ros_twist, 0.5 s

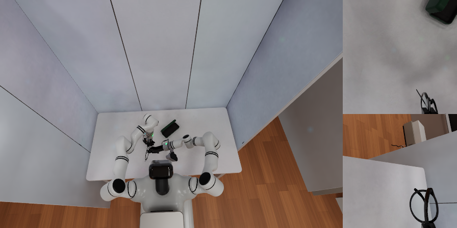R 295 108 153, -3 86 -51, 12 51 85, 4. L 341 110 163, -17 14 -98, -40 -91 -6, 3. Camera -114 -33 1474, 48 -3 -88, -6 -100 0

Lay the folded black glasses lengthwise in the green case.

right_twist: {linear: {x: 0.000, y: -0.003, z: -0.005}, angular: {x: -0.01, y: 0.00, z: -0.01}}
right_gripper: {position: 0.000}
left_twist: {linear: {x: 0.014, y: -0.002, z: 0.065}, angular: {x: -0.03, y: -0.08, z: -0.02}}
left_gripper: {position: 0.018}
